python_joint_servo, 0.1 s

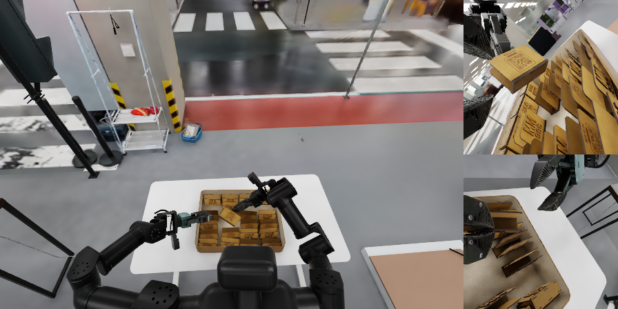R joints -48 -19 31 -91 -8 74 75, 488 7 212, -6 80 -60, 84 -28 -46, 3. L joints -65 74 -83 -107 -81 -19 27, 458 134 223, 34 -88 -34, 62 48 -62, 49. Camera -98 42 1249, 69 -3 -72, -5 -100 -1
right.servo_j([-0.834, -0.331, 0.542, -1.594, -0.138, 1.292, 1.305])
right.gripper.move(0.003)
left.servo_j([-1.131, 1.294, -1.456, -1.865, -1.407, -0.326, 0.474])
left.gripper.move(0.049)

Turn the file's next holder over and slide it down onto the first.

right.servo_j([-0.778, -0.339, 0.448, -1.579, -0.191, 1.325, 1.337])
right.gripper.move(0.000)
left.servo_j([-1.061, 1.308, -1.483, -1.907, -1.321, -0.253, 0.510])
